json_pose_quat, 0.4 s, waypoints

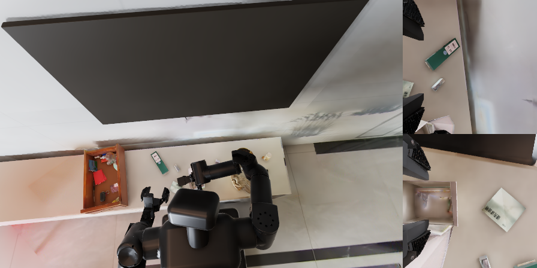R 291 2 81, -2 10 -100, 98 18 0, 66. L 270 233 230, 81 -12 -57, -16 -99 -2, 82. Camera 50 -22 1456, 40 -3 -92, -10 -100 -1
{"right": {"position": [0.291, 0.002, 0.081], "rotation": [0.038, -0.641, -0.766, -0.030], "gripper": 0.066}, "left": {"position": [0.270, 0.233, 0.230], "rotation": [0.028, 0.884, -0.073, 0.462], "gripper": 0.082}}

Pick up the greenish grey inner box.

{"right": {"position": [0.304, -0.036, 0.158], "rotation": [0.037, -0.641, -0.766, -0.031], "gripper": 0.082}}
